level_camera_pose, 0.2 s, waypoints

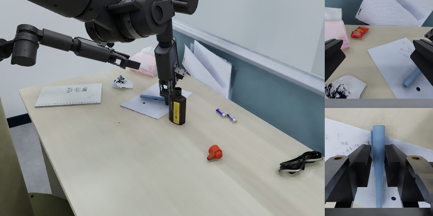R 26 488 916, 9 97 22, -32 23 -92, 16. L -96 401 1009, 82 42 39, 46 -6 -89, 77. Camera 511, 0 50 87, 100 0 0
R506622479509597522468523408016 L476600502582542539546494411077

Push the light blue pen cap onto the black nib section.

R506623479508597522468524408028 L476600509570556545554500416078
